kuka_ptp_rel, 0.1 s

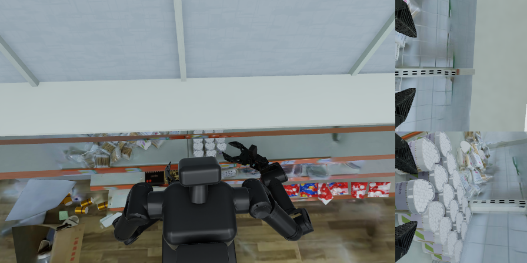R joints 28 -41 -8 -121 -32 9 37, 393 -182 69, 60 76 -26, 78 -63 -5, 73. L joints 13 29 -47 -89 -28 -50 69, 309 101 103, 86 -5 50, -7 -100 1, 78. Camera -191 16 1289, 50 -3 -87, -5 -100 0

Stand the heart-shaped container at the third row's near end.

R: PTP_REL {A1 3.54, A2 -0.51, A3 -4.80, A4 -1.03, A5 -1.98, A6 -0.38, A7 1.88}
R: GRIP(74.3)
L: GRIP(77.9)
